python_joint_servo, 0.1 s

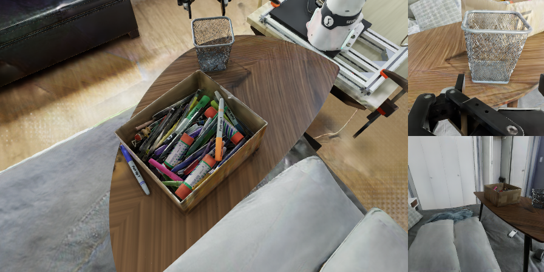R joints -24 12 -32 -133 69 84 33, 427 -185 69, 55 79 -27, 82 -58 0, 87. Camera 848 274 581, -30 -34 -89, -74 67 -1
arm.servo_j([-0.417, 0.204, -0.563, -2.316, 1.206, 1.470, 0.578])
arm.gripper.move(0.087)

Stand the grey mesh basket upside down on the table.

arm.servo_j([-0.399, 0.238, -0.528, -2.348, 1.265, 1.520, 0.533])
